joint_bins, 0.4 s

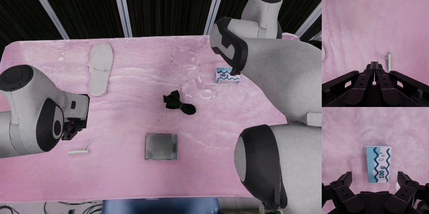R joints 8 42 -11 -87 11 128 39, 710 -259 98, 0 1 -100, -100 1 0, 85. L joints 28 -11 -24 -153 -7 142 52, 408 284 161, -1 0 -100, -100 -5 1, 1. Camera 216 -15 858, 37 4 -93, 5 -100 -2

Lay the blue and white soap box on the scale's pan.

127 128 130 128 126 129 129 254 129 128 127 128 128 128 129 2
